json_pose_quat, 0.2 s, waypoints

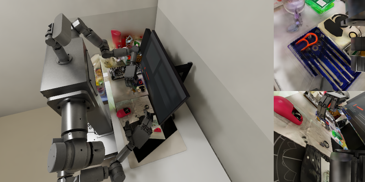R 277 -213 143, 2 89 -45, -100 -2 -8, 110, tips -62 -34 151, -96 -160 147, -71 -179 144, -6 -90 64. L 355 190 40, 28 14 -95, -6 -98 -16, 44, tips -58 83 128, -64 133 123, -41 157 128, -11 105 33. Camera 181 -537 973, 16 55 -82, 96 -28 0
{"right": {"position": [0.277, -0.213, 0.143], "rotation": [0.390, -0.623, 0.582, 0.347], "gripper": 0.110, "thumb": [-0.062, -0.034, 0.151], "index": [-0.096, -0.160, 0.147], "middle": [-0.071, -0.179, 0.144], "ring": [-0.006, -0.090, 0.064]}, "left": {"position": [0.355, 0.190, 0.040], "rotation": [0.077, -0.986, 0.040, -0.140], "gripper": 0.044, "thumb": [-0.058, 0.083, 0.128], "index": [-0.064, 0.133, 0.123], "middle": [-0.041, 0.157, 0.128], "ring": [-0.011, 0.105, 0.033]}}

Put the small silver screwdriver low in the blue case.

{"right": {"position": [0.277, -0.213, 0.144], "rotation": [0.386, -0.625, 0.583, 0.348], "gripper": 0.112, "thumb": [-0.062, -0.035, 0.151], "index": [-0.095, -0.158, 0.147], "middle": [-0.070, -0.177, 0.144]}, "left": {"position": [0.349, 0.186, 0.050], "rotation": [0.077, -0.987, 0.037, -0.139], "gripper": 0.058, "thumb": [-0.058, 0.079, 0.132], "index": [-0.066, 0.140, 0.126], "middle": [-0.044, 0.164, 0.129], "ring": [-0.011, 0.105, 0.032]}}
